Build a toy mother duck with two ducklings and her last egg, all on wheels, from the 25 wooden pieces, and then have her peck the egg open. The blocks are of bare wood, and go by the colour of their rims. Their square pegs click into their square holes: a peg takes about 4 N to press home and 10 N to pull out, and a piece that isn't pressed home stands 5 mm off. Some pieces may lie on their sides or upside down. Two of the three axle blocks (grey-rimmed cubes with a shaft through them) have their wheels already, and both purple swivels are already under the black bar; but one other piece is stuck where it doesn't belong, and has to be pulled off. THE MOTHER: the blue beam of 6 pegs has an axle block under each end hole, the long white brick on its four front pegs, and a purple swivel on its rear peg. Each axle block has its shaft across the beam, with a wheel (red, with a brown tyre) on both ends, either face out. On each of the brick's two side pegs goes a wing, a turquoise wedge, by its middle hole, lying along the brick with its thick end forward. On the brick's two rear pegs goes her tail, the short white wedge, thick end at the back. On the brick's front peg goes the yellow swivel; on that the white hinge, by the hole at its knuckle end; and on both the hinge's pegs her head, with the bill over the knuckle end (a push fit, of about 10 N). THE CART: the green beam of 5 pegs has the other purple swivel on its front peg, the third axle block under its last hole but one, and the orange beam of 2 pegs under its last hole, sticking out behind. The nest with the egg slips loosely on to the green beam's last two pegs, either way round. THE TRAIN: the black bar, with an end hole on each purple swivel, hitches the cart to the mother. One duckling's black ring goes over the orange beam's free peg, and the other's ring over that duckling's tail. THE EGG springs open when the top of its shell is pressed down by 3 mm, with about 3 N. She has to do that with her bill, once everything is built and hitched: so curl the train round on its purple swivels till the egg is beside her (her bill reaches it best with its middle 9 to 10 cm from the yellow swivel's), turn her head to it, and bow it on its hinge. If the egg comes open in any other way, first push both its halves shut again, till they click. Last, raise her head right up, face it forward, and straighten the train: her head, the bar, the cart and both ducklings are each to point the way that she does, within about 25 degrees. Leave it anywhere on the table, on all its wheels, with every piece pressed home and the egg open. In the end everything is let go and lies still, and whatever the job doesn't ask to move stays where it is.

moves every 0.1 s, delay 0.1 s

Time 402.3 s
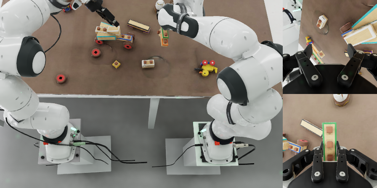C569 R527756449467589531594533507032e583658325 L470747434561573470458562566078e400662342

R474466502501506522490 L452511474523505516500
R474467502500505522490 L454517474522506515500
R479475501500503517490 L466515479517504511500
R481478501500502514490 L471521481515504510500
R482481501499502513490 L472527483515504510500
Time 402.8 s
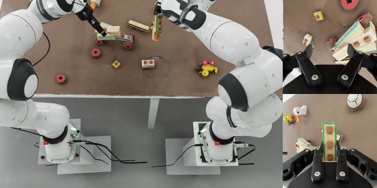C569 R521746451448577538583556501032e583658321 L454752427544589487453535581078e399659323

R482481501499502513490 L472531485515505510500
R483483500499501511490 L472535485515505510500
R485485500499500509490 L472536485514504510500
R486488500499499507490 L473534486514504509500
R487490500499499506490 L478525488511503507500
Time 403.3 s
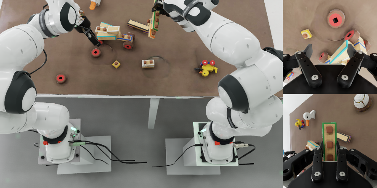C569 R518742451441570541576565498032e583658319 L445765423533594499453517587078e399659315

R489491500499498504490 L482521490509503506500
R490492500499498503490 L486516493508503505500
R490493500499498503490 L488514495507503505500
R490493500499498503490 L490512496506502504500
R490494500499498503490 L491510497506502503500
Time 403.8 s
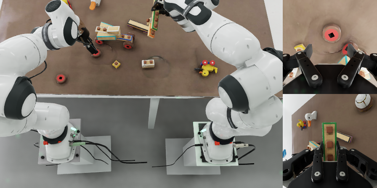C569 R517741451440569541575566498032e583658319 L441775420527596506455507589078e400659312

R491495500499498503490 L492507498505502503500
R493497500498498502490 L494503499504502502500
R495500500498498502490 L496503500503501501500
R497502501 L497503501503501501500
R498503501 L497505501503501501500
